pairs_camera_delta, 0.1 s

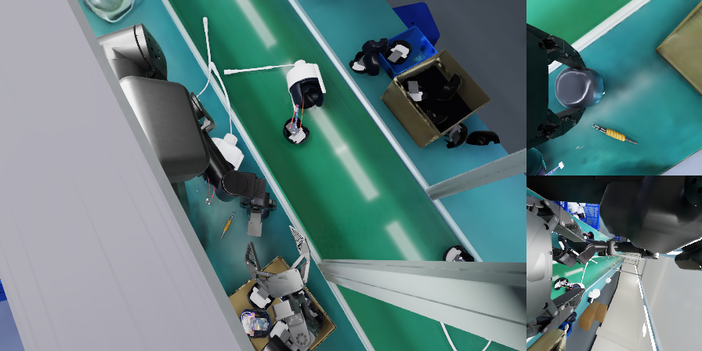R 12 131 764, -32 -88 35, 91 -38 -14, 103. L -18 122 1203, 0 26 97, -100 -9 3, 87. Camera 1206, 0 -24 -97

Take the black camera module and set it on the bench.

R: rotation rx=+0.1 ry=+0.0 rz=+0.0 grip=-1 | L: position x=+0 y=+0 z=+0 rotation rx=-0.1 ry=+0.0 rz=+0.0 grip=-35
